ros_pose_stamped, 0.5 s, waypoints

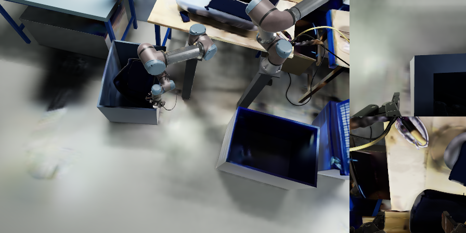R 373 -369 1140, 47 0 -88, 2 100 1, 87. L -375 520 340, -1 1 -100, -13 99 1, 44. Camera -1162 218 2044, 39 7 -92, 24 -97 3
right_pose: {position: {x: 0.3726, y: -0.3693, z: 1.1402}, orientation: {x: 0.009, y: 0.971, z: 0.002, w: 0.241}}
right_gripper: {position: 0.0870}
left_pose: {position: {x: -0.3754, y: 0.5200, z: 0.3400}, orientation: {x: 0.066, y: -0.998, z: -0.005, w: 0.004}}
left_gripper: {position: 0.0437}

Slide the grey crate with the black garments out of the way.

right_gripper: {position: 0.0876}
left_pose: {position: {x: -0.3723, y: 0.5043, z: 0.3407}, orientation: {x: 0.071, y: -0.997, z: -0.002, w: 0.004}}
left_gripper: {position: 0.0440}
